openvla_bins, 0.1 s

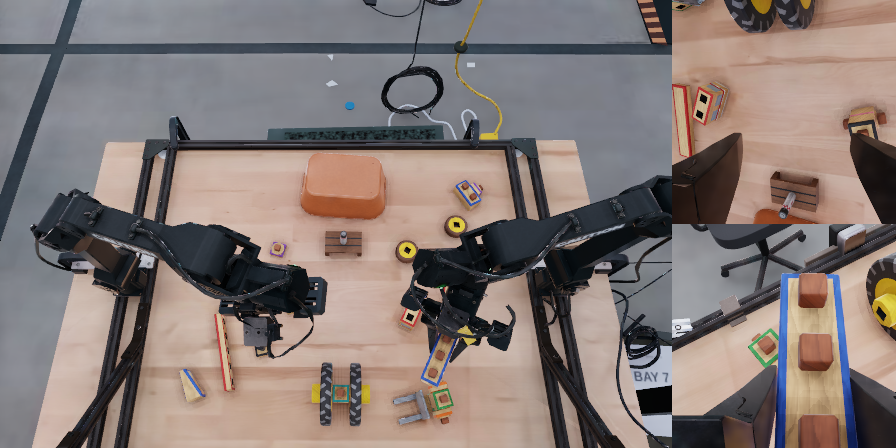R 185 219 810, -22 90 39, -88 -35 32, 31. L -73 144 794, 38 41 83, -92 9 38, 55. Camera 1021, -1 -41 -91

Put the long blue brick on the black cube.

107 119 133 123 133 132 0 144 132 128 139 136 149 179
